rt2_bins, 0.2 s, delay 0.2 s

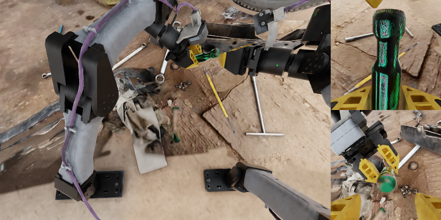R 326 -178 257, 55 69 -46, 56 -72 -42, 52. L 364 -113 191, -35 -81 -47, -92 38 3, 25. Camera 59 4 584, 33 -3 -94, -3 -100 2

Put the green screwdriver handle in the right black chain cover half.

0 128 128 128 128 128 128 113 129 128 128 128 128 128 202
